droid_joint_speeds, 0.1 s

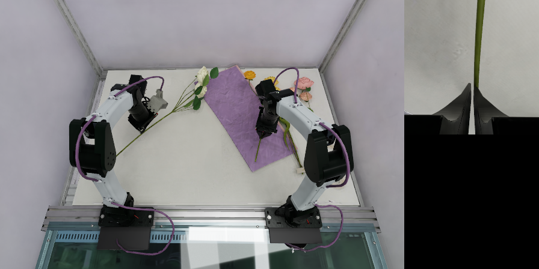R joints 16 99 74 -56 6 34, 308 -213 93, 20 -4 -98, 31 95 2, 4. L joints -7 103 78 -58 4 37, 330 274 93, 12 -9 -99, -70 -71 -2, 4. Camera -172 7 950, 49 2 -87, 1 -100 -2

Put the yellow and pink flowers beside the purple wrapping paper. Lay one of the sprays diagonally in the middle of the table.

[0.38, 0.12, 0.13, -0.18, 0.08, 0.60, 1.00, 0.25, 0.28, 0.01, 0.21, 0.06, 0.29, 1.00]
